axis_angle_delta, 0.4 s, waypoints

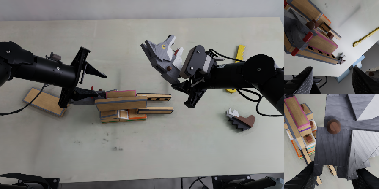R 296 -125 213, 36 58 -73, 90 -43 10, 42. L 282 109 213, 13 -71 -69, 69 -43 58, 53. Camera 4 0 717, 44 -3 -90, -2 -100 2

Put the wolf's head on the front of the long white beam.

right position: -5.1 -1.4 -1.2; rotation: 0.20 -0.97 0.17 7.9; gripper: 0.0
left position: 0.1 -2.4 1.4; rotation: -0.17 -0.77 -0.62 14.6; gripper: 5.4
